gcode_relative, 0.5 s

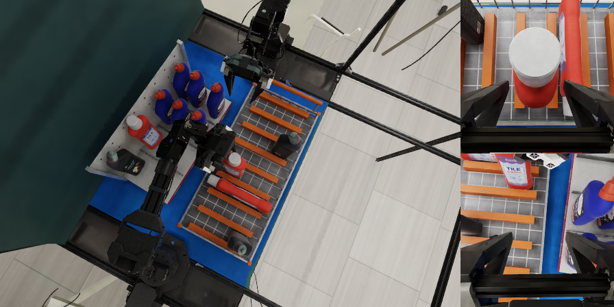R -23 -154 314, -4 61 -79, 100 8 1, 62. L -67 31 235, -65 1 -76, 2 100 0, 62. Camera -139 164 1029, 9 -19 -98, -90 -44 0

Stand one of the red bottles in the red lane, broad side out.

T1 G91 G1 X0.0 Y0.0 Z0.0 A0.0 B0.0 C0.0 S62.5
T2 G91 G1 X-5.0 Y0.4 Z-6.9 A0.0 B0.0 C0.0 S62.8
